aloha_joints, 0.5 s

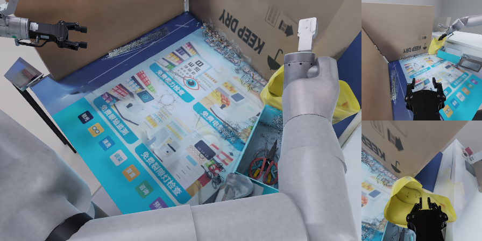R joints 90 47 -99 -69 80 43 -15, 672 -396 221, 71 -19 -68, 18 -88 43, 19. L joints -39 108 60 -122 -83 -5 -25, 406 242 289, 65 -68 -34, -72 -69 0, 60. Camera 46 -336 806, 44 28 -85, 54 -84 0
[-0.680, 1.877, 1.039, -2.122, -1.448, -0.087, -0.433, 0.86, 1.570, 0.829, -1.736, -1.198, 1.404, 0.746, -0.264, 0.27]

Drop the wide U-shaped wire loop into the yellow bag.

[-0.680, 1.877, 1.039, -2.122, -1.448, -0.087, -0.433, 0.86, 1.626, 0.972, -1.700, -1.400, 1.455, 0.824, -0.337, 0.43]
